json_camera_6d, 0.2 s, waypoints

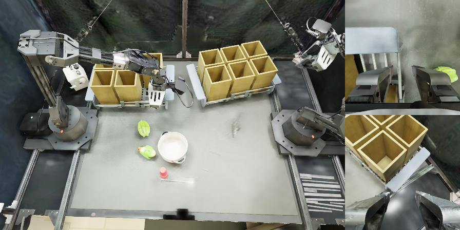R 492 -207 806, -38 5 92, 58 -77 28, 40. L -68 -54 903, 0 50 87, -4 87 -50, 33. Camera 831, -3 -49 -87
{"right": {"position": [0.492, -0.207, 0.806], "rotation": [-0.723, -0.641, -0.259, 0.579, -0.766, 0.281], "gripper": 0.040}, "left": {"position": [-0.068, -0.054, 0.903], "rotation": [0.999, 0.034, -0.022, -0.040, 0.868, -0.496], "gripper": 0.033}}

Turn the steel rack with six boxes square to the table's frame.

{"right": {"position": [0.492, -0.207, 0.807], "rotation": [-0.723, -0.641, -0.258, 0.578, -0.766, 0.282], "gripper": 0.040}, "left": {"position": [-0.046, -0.080, 0.855], "rotation": [0.999, -0.010, -0.050, -0.015, 0.882, -0.471], "gripper": 0.033}}
